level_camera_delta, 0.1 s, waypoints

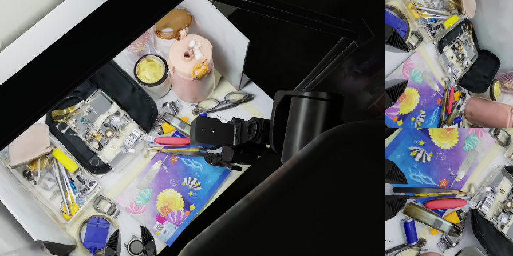R 42 957 179, -42 91 2, 6 1 100, 16. L -121 912 5, -12 62 78, 99 0 15, 41. Camera 1007, 0 97 24, 100 0 0

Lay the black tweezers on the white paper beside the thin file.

R498506500500500500501 L500500499500500500501
